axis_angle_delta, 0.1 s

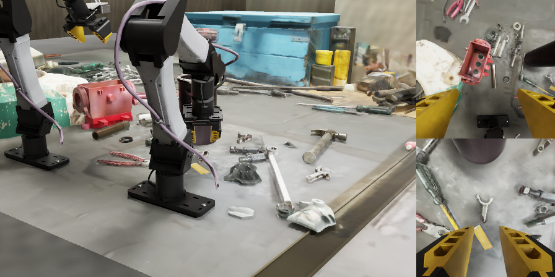R 238 -165 72, 29 18 -94, 54 -84 1, 39. L 280 269 307, 47 -2 -88, -1 -100 2, 94. Camera -676 -740 438, 81 49 -32, 52 -85 1

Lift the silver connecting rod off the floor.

right position: -0.1 0.3 -2.3; rotation: -0.12 0.68 -0.73 0.9; gripper: 3.9
